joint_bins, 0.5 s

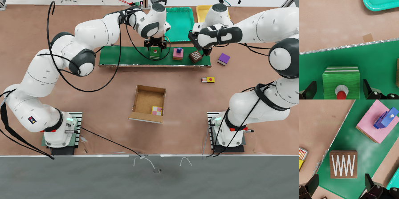R joints -10 1 30 -140 -3 142 -97, 449 -359 153, 0 0 -100, 87 49 0, 87. L joints -46 53 -7 -63 5 115 -45, 481 -69 114, -2 1 -100, -14 -99 -1, 86. Camera -224 -12 1124, 33 -2 -95, -1 -100 1

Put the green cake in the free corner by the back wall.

128 128 128 128 128 128 128 249 128 130 128 128 128 130 128 247
